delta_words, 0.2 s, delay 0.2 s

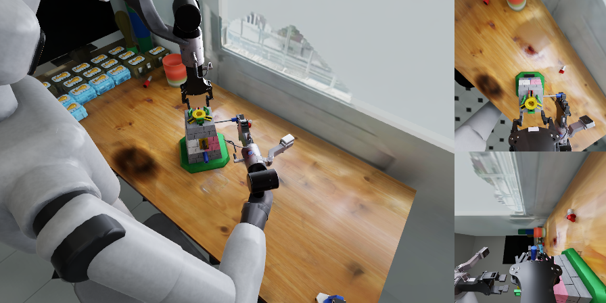R 43 585 608, -22 -1 98, -1 100 1, 14. L -89 481 576, 0 100 0, 98 0 22, 51. Camera 735, 0 78 62, 100 0 0

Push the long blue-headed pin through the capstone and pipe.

R left 11 up 1 near 3 tipaway 0 close 14 L right 0 open 1
